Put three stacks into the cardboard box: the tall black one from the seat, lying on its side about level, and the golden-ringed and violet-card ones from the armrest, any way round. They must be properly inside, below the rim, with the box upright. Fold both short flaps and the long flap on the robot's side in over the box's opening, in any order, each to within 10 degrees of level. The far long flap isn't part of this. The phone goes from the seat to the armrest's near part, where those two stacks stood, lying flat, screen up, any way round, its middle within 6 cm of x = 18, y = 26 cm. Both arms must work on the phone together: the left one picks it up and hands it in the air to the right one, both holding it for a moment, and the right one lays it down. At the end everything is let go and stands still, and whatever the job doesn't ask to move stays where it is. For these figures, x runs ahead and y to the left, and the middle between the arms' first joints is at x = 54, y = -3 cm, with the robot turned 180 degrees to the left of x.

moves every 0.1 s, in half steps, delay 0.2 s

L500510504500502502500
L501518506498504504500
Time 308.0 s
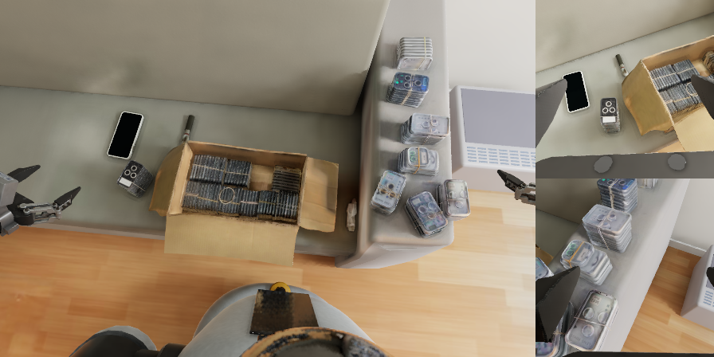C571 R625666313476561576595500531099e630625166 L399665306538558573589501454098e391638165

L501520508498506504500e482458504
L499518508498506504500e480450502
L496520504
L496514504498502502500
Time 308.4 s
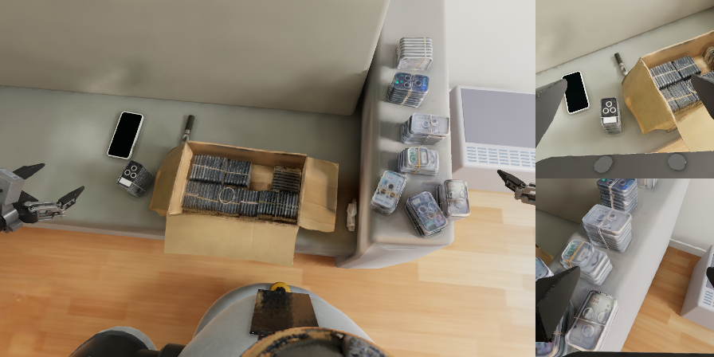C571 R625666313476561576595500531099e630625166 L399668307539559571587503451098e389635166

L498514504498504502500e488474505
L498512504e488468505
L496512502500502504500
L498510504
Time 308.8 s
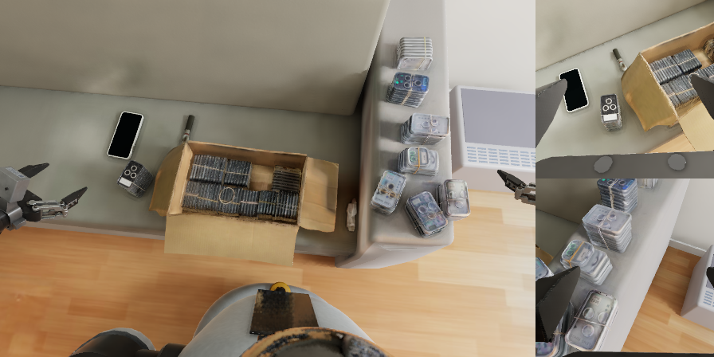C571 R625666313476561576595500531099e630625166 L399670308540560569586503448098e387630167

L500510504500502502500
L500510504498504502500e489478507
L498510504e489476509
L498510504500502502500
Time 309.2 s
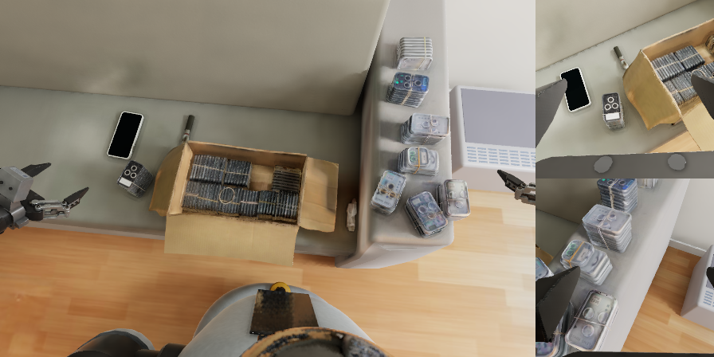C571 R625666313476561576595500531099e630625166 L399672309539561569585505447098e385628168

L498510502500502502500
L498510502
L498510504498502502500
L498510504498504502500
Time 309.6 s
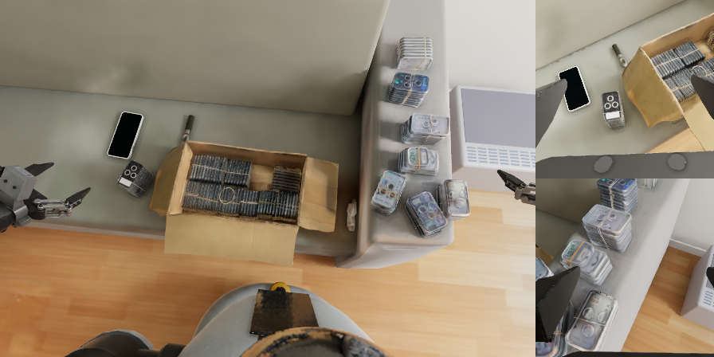C571 R625666313476561576595500531099e630625166 L399674309540562568584506446098e384625170

L498508504
L498506500
Le500490498
Le500490498
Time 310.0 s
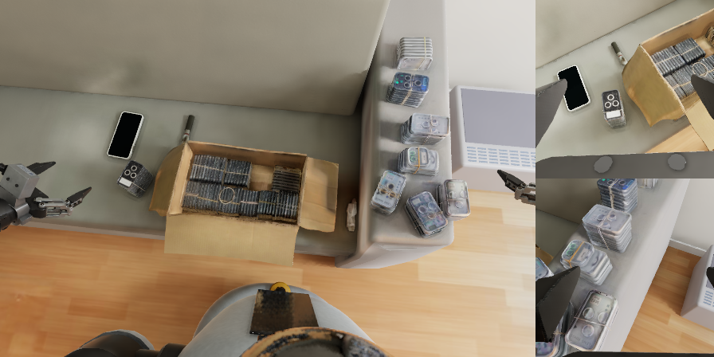C571 R625666313476561576595500531099e630625166 L399676310540563566583506444098e383624171

hold
hold
hold
hold
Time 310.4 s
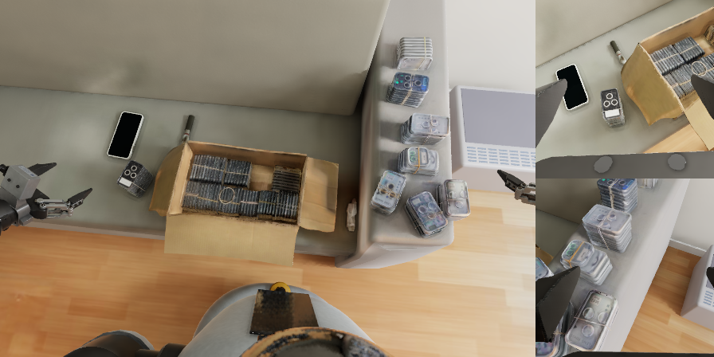C571 R625666313476561576595500531099e630625166 L399676310540563566583506444098e382623171

hold
L500504504500502502500e496500504
L505520512499508506500e486498519
L512542521495514509500e470496541
L519564528491520513500e458494564
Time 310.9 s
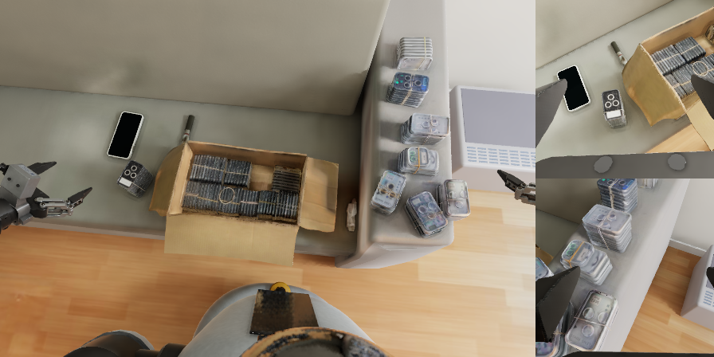C571 R625666313476561576595500531099e630625166 L399677310540564566582507443098e381623173

L523584532488528519500e450492585
L527598534486534523500e448490605
L527610534484540526500e450488623
L525618530485546530500e457484637
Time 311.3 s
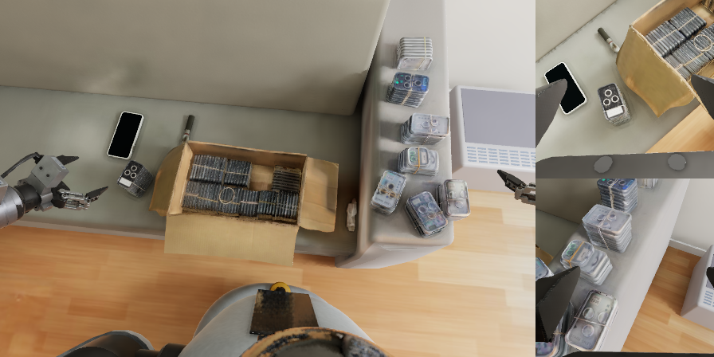C571 R625666313476561576595500531099e630625166 L403691316542573554569512429098e373621188

L518622524483550536500e468480648
L510620519484552540500e481478653
L502612518484554542500e497478655
L487604515484554544500e511478652
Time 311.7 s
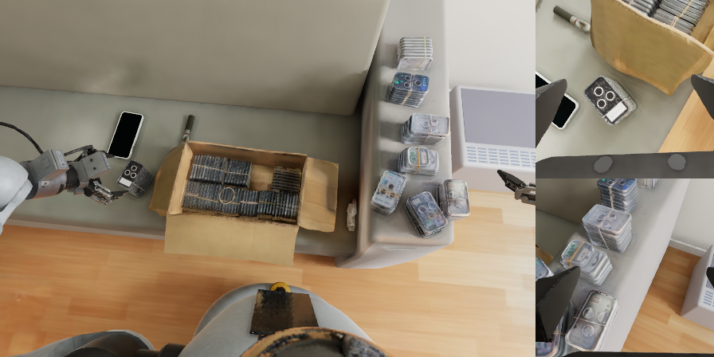C571 R625666313476561576595500531099e630625166 L408715323538587531536517408098e365618216

L478590518486554542500e524478644
L462570524488552541500e533472633
L459552528492548541500e539476617
L461538528494542537500e542480598
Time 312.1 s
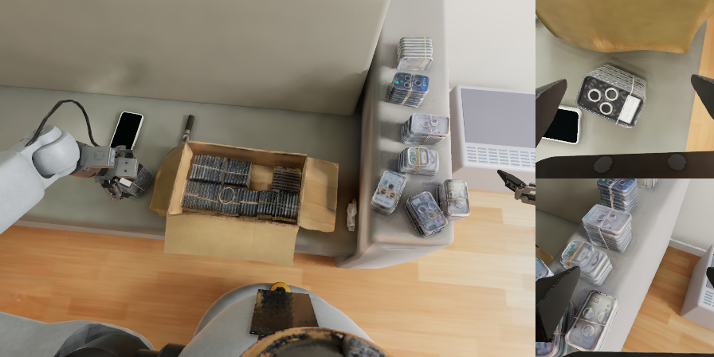C571 R625666313476561576595500531099e630625166 L406735327517598510491512401098e367613247

L464526528493536529500e538484579
L470514525496526522500e532488557
L477508514497514514500e519492530
L488504501499504506500e507498511
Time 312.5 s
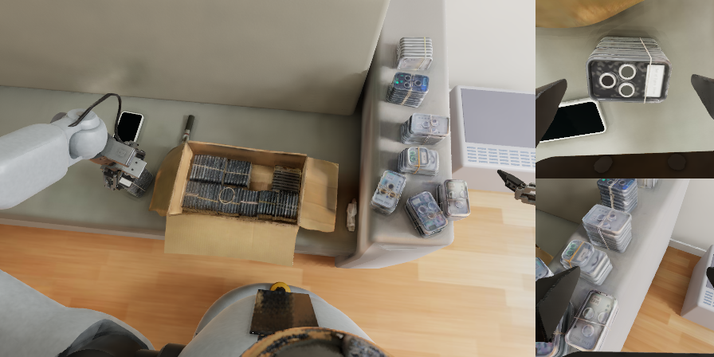C571 R625666313476561576595500531099e630625166 L399742333495600504461502408098e375609266

L494500501
L496500496
hold
hold
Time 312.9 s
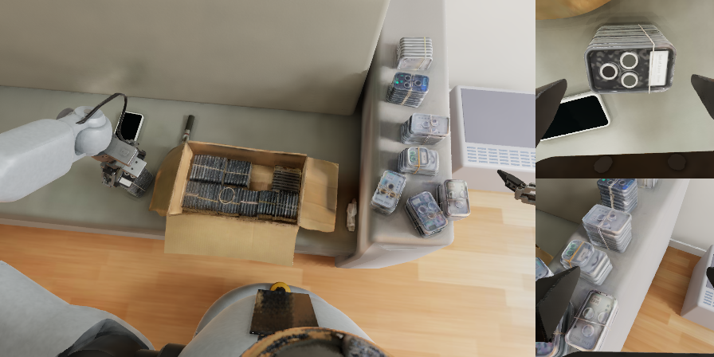C571 R625666313476561576595500531099e630625166 L398742334491600504457500410098e377608269

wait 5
L498512500
L496524500
L496522500
L494518501
L496518502
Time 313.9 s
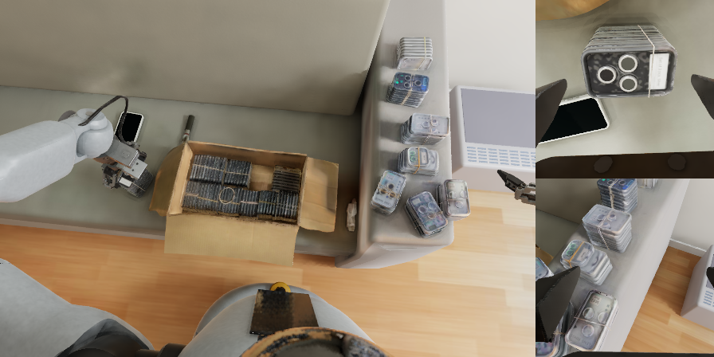C571 R625666313476561576595500531099e630625166 L397745334491600504457499410098e378609270

L498518500
L498514502
L498514502
L498516502
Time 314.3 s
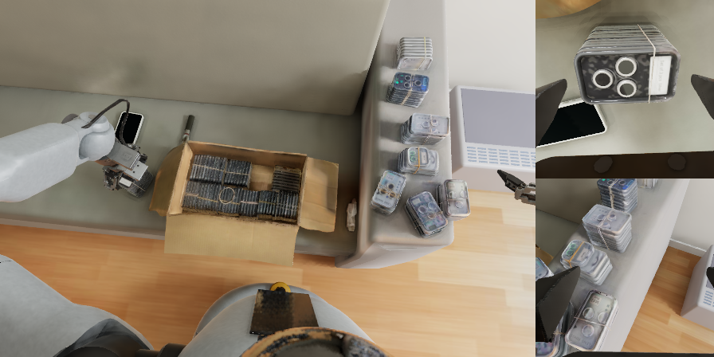C571 R625666313476561576595500531099e630625166 L396748334491600503457499410098e379610272

L500522502
L500526502
L500528502
L500528502
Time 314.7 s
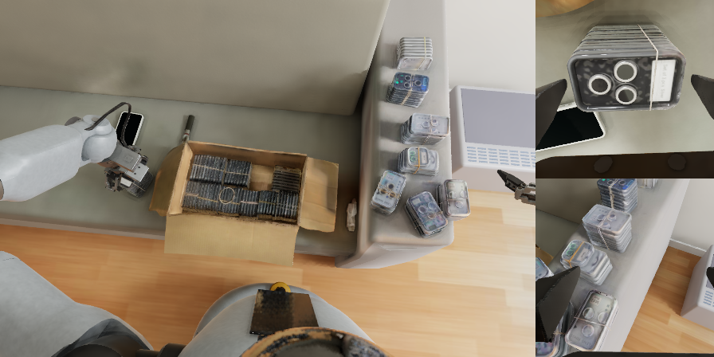C571 R625666313476561576595500531099e630625166 L396752334491599504458499409098e380612274

L500522504
L500518504
L500518504
L502512502500500498460
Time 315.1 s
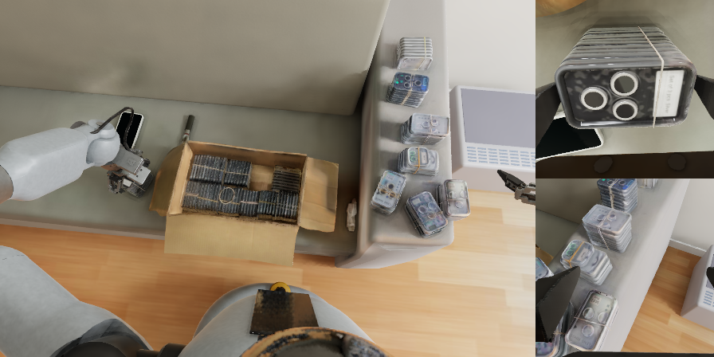C571 R625666313476561576595500531099e630625166 L395757334490599503458499409098e381614276

L502504502500500498460
L504500504500500498460
L504500502500500498460
L504500502500502498460
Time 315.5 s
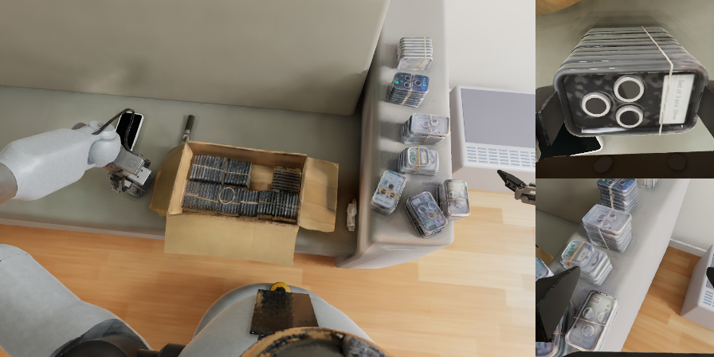C571 R625666313476561576595500531099e630625166 L395759334491599504458499409084e382615277

L504500502500502500460
L504488502
L504476502
L502470504
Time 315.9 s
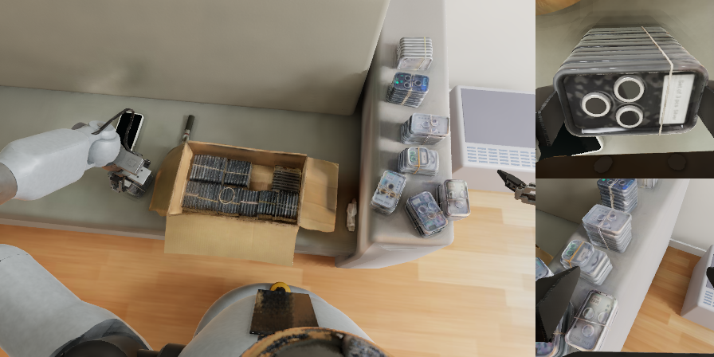C571 R625666313476561576595500531099e630625166 L395758334491600503458499409084e382615276

L502470504
L502470502
L502468502
L502472502
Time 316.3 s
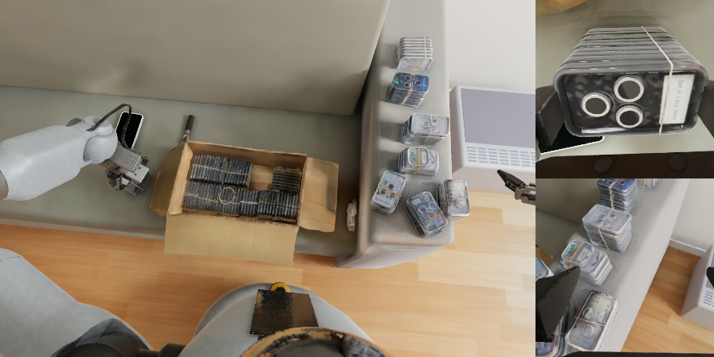C571 R625666313476561576595500531099e630625166 L395753334491600503457499409084e380613274

L502486504
L502496504
hold
hold
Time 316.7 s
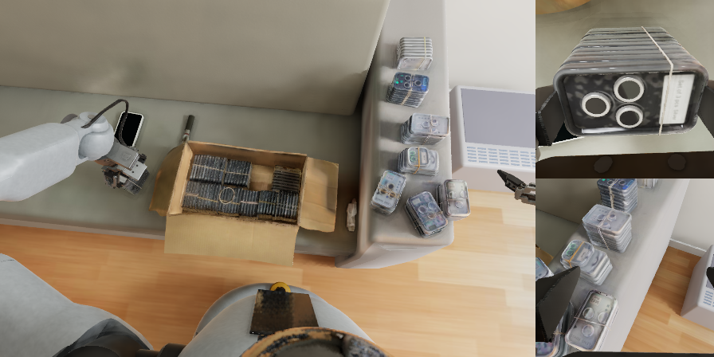C571 R625666313476561576595500531099e630625166 L395749334491600503457499410084e379610272

L498494500500498498490e498496496
L492478497502492496490e488488481
L485458493505486493490e476478458
L487446485509480487490e468472437
L498438480510474481490e462474419
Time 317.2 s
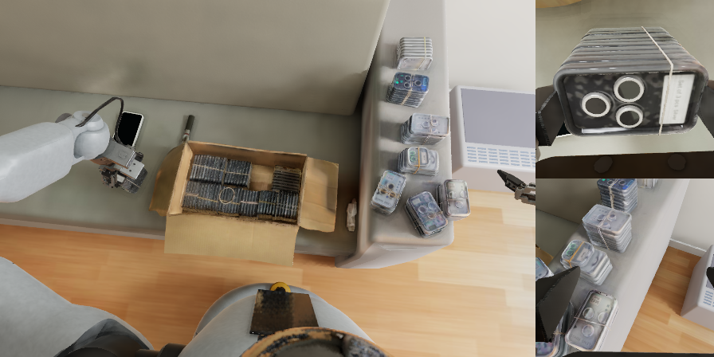C571 R625666313476561576595500531099e630625166 L394746334492600504461501408084e377609269

L518434476510472475490e461486405
L546436473511472469490e462502397
L576438477512474463490e468520395
L609440479512476457490e474540400
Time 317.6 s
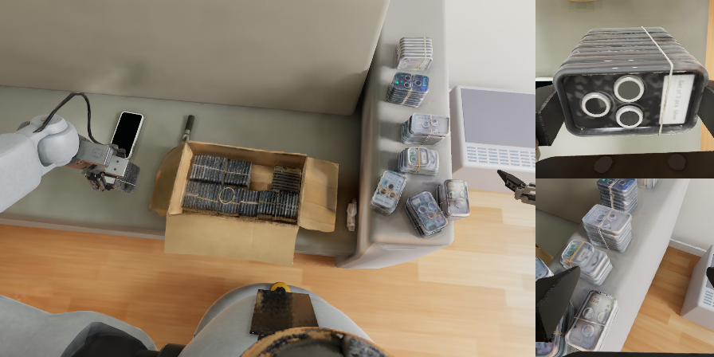C571 R625666313476561576595500531099e630625166 L395733329506599510481511402084e370606252

L636438489511482451490e483558409
L652432495513488450490e491572425
L655428499513494452490e498576442
L655424503512498455490e504582459
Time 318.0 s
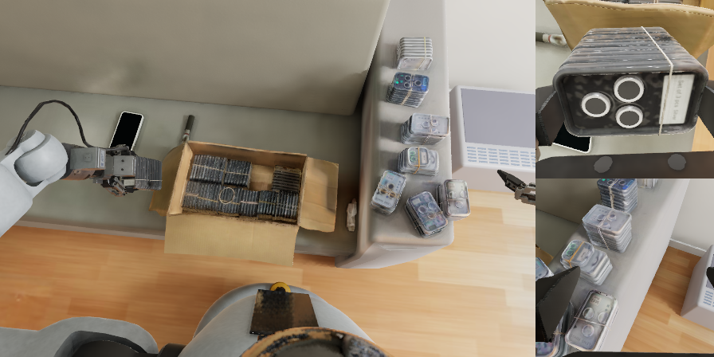C571 R625666313476561576595500531099e630625166 L417722326534592521503521402084e365615233

L641424504510502461490e508574477
L607436504509504471490e507554489
L564460502504504483490e506532497
L526484501501502494490e502512500
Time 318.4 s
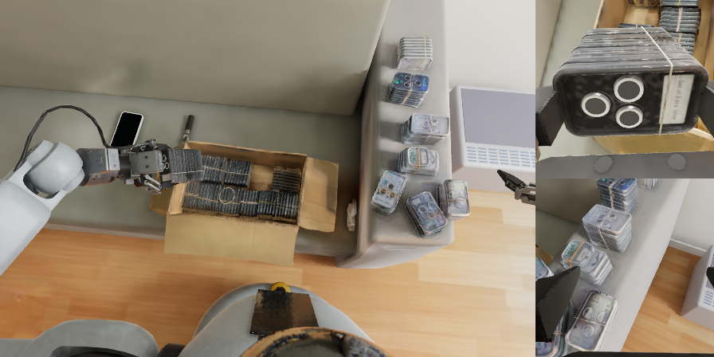C571 R625666313476561576595500531099e630625166 L445708326558576528512526404084e365628225

L506492503
L502496502
hold
hold
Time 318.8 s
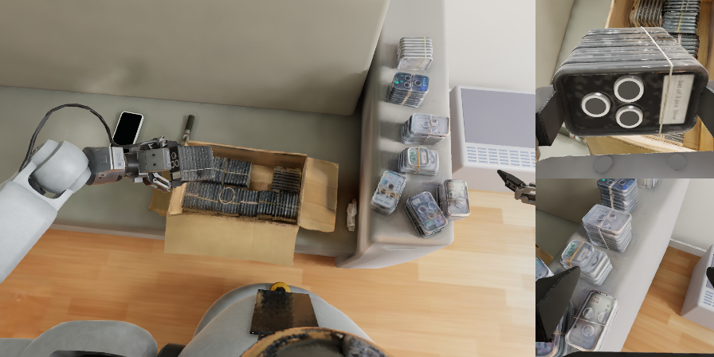C571 R625666313476561576595500531099e630625166 L450705326562573528512526404084e366632225

hold
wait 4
L502506498500498498490e502510496
L506518497495498490490e508534495
L518536494488500481490e516564498
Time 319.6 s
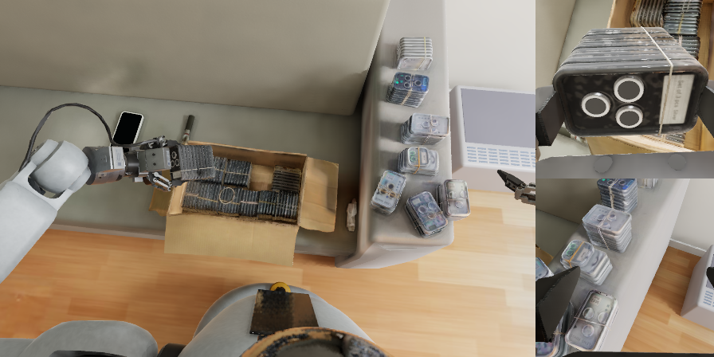C571 R625666313476561576595500531099e630625166 L451704326563573528512527404084e366633225

L536550495484502475490e527590509
L567556491481508470490e541606526
L605552488481518466490e555614547
L635544487483526466490e567610570
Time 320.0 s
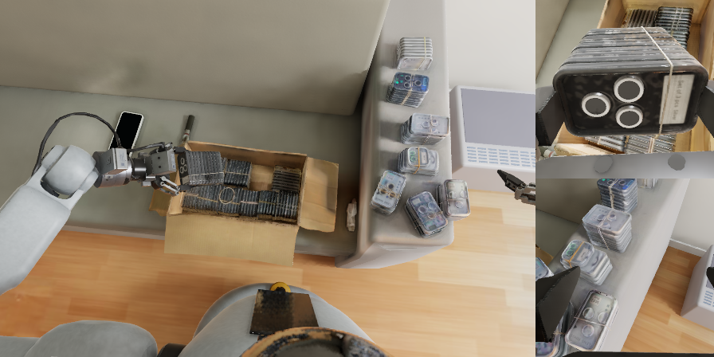C571 R625666313476561576595500531099e630625166 L457712324573565521514515402084e371647226

L651530483485532469490e575594587
L651518477490538477490e575572595
L632506477494538482490e571552594
L601500480497532488490e558532577
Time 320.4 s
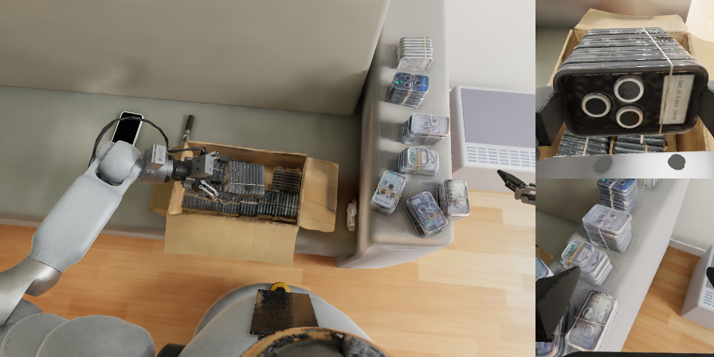C571 R625666313476561576595500531099e630625166 L486719319588548497496501400084e384667239

L559502488497520494490e535514549
L522502498500508498490e514504521
hold
hold
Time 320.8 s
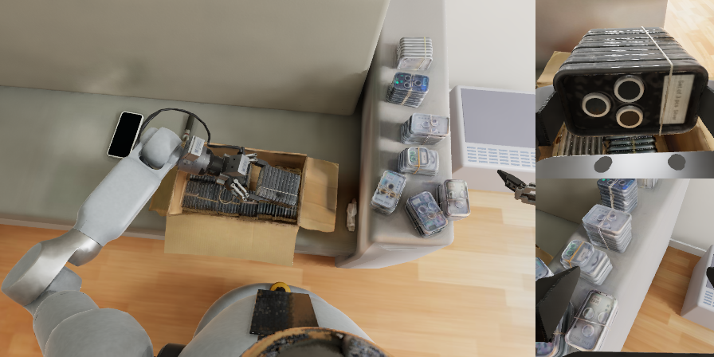C571 R625666313476561576595500531099e630625166 L504719315589541479478499402084e394674253

hold
hold
L498512498
L500524500
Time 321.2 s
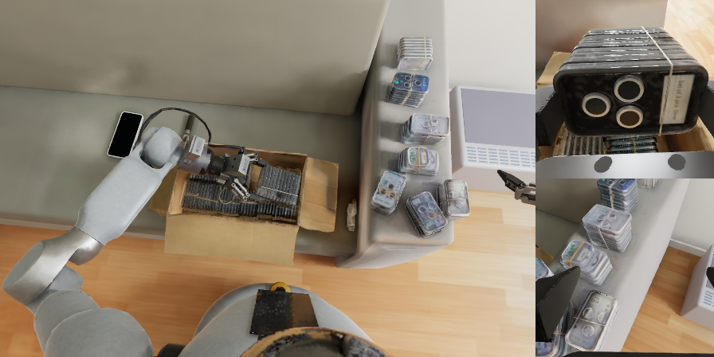C571 R625666313476561576595500531099e630625166 L504720316589541479478499403084e394674253

L500532498
L502532496
L500532498e499496508
L502532498e499494510
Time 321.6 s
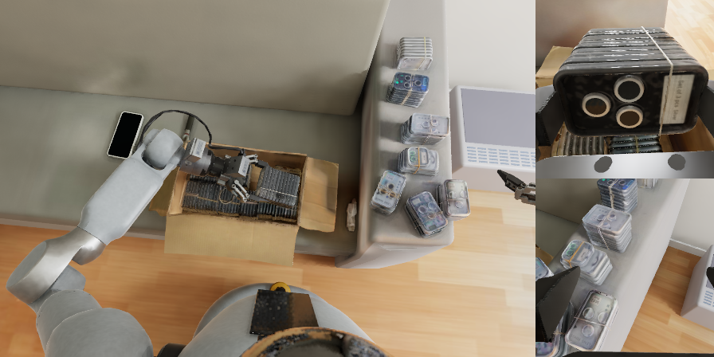C571 R625666313476561576595500531099e630625166 L504724316589541479477500403084e395675253

L498530500
L498528502
L502530502
L502532500
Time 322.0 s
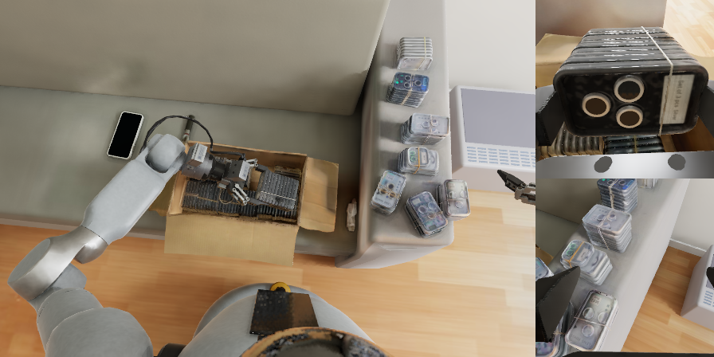C571 R625666313476561576595500531099e630625166 L504730315589541479477500403084e396675254

L500532498
L500532498
L500532498e505500508
L500530498e503498510
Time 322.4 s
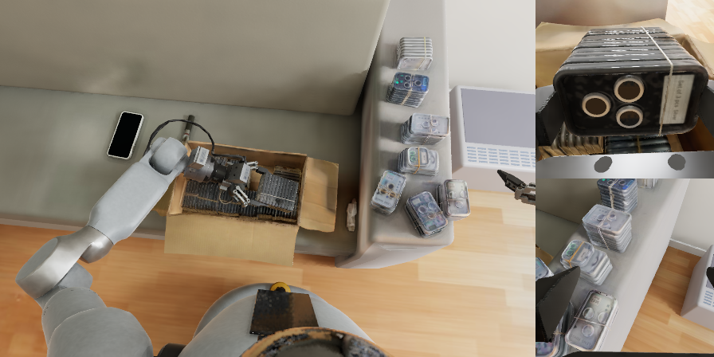C571 R625666313476561576595500531099e630625166 L504735316589541479477500403084e398676255

L500528500
L500528504
L502526500
L500522500
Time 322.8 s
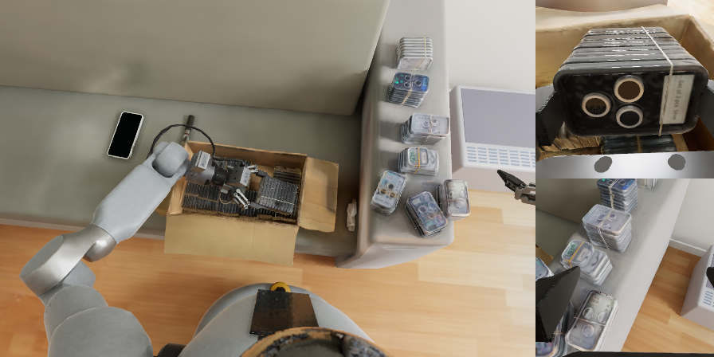C571 R625666313476561576595500531099e630625166 L504741315589541479477500403084e399677256

L500520500
L500516500
L500510500
L498510500
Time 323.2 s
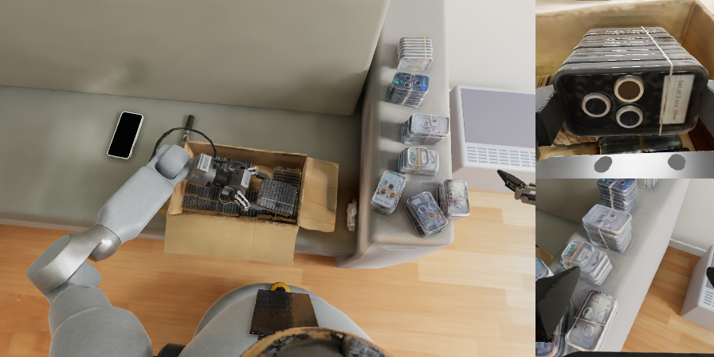C571 R625666313476561576595500531099e630625166 L504746316589541479477500403084e401678257

L494514501e499494510
L492518501e499494510
L488520503
L486522503
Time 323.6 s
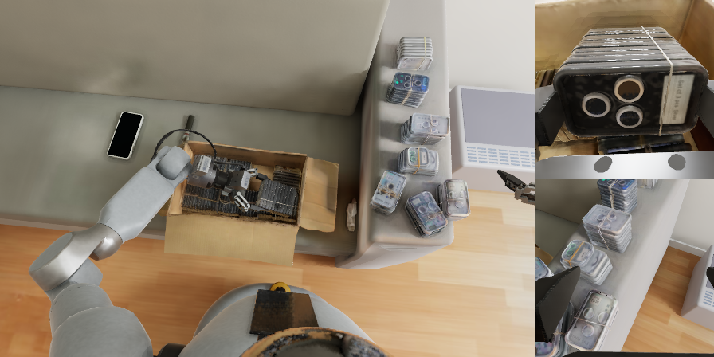C571 R625666313476561576595500531099e630625166 L503748316589541479477500403084e402678258

L484526502
L486524501498498504514
L490518499498498504514
L494512499498500504513
